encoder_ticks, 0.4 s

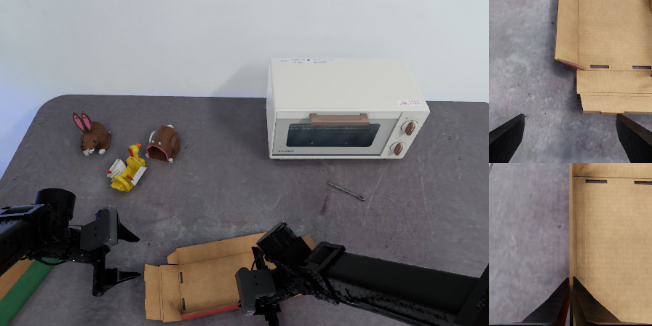R joints 43 95 49 -19 -27 -53, 200 -9 30, -7 59 -80, 98 18 5, 2. L joints 5 90 52 -44 42 82, 285 215 68, 14 -65 -75, -98 -20 0, 76. Camera 3 -5 739, 62 -1 -79, -1 -100 1
2539,3132,2601,1831,1746,1443,2,2106,3077,2634,1546,2531,2980,76

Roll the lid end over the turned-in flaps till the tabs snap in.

2539,3132,2601,1839,1761,1449,0,2184,3206,2569,1638,2673,3116,77
